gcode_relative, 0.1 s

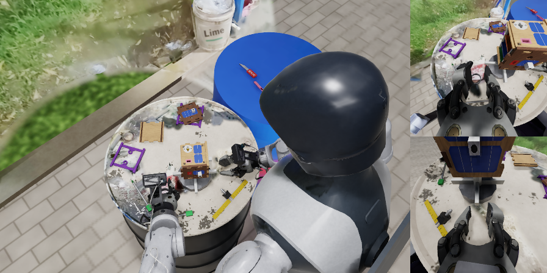R 329 -48 43, 61 71 -35, 76 -65 1, 35. L 400 160 137, 72 -57 -41, -61 -79 3, 23. Camera -13 398 1192, 36 -37 -86, -72 -70 0

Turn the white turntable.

T1 G91 G1 X6.3 Y5.3 Z-2.7 A0.0 B0.0 C0.0 S36.4
T2 G91 G1 X-1.3 Y-1.4 Z-1.1 A-0.1 B0.0 C-0.1 S23.9
